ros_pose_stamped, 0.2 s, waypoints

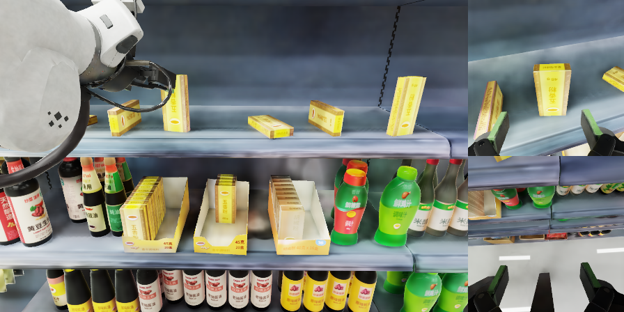R 349 -411 381, 47 0 -88, -3 -100 -1, 86. L 507 201 437, 91 -21 -36, -23 -97 -2, 86. Camera -74 27 520, 93 1 -37, 1 -100 0
right_pose: {position: {x: 0.3493, y: -0.4108, z: 0.3814}, orientation: {x: -0.970, y: 0.014, z: -0.242, w: 0.002}}
right_gripper: {position: 0.0856}
left_pose: {position: {x: 0.5072, y: 0.2008, z: 0.4365}, orientation: {x: 0.819, y: -0.099, z: 0.562, w: 0.057}}
left_gripper: {position: 0.0856}

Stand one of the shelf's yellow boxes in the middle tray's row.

left_pose: {position: {x: 0.5126, y: 0.1885, z: 0.4403}, orientation: {x: 0.812, y: -0.100, z: 0.571, w: 0.071}}
